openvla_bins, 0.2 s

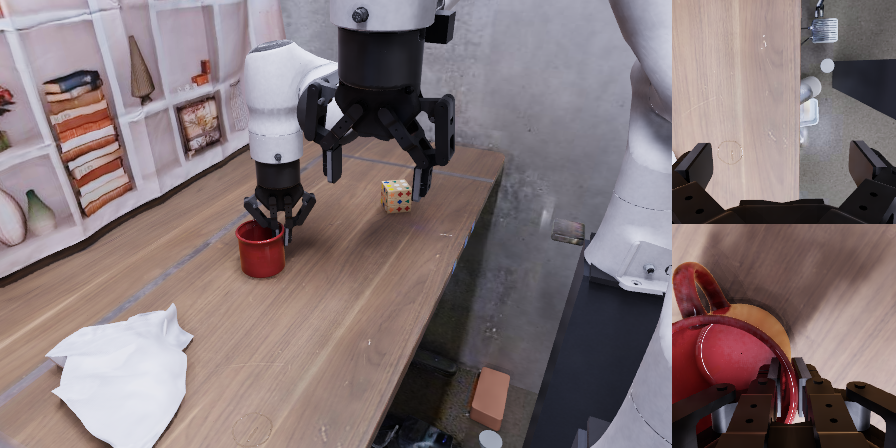R -99 21 874, 0 88 48, 99 -7 13, 8. L 40 -42 491, 1 84 54, 90 23 -37, 85. Camera 516, 0 -87 -49

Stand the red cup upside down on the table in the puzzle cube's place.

132 107 119 112 131 133 0 125 123 141 146 134 125 255
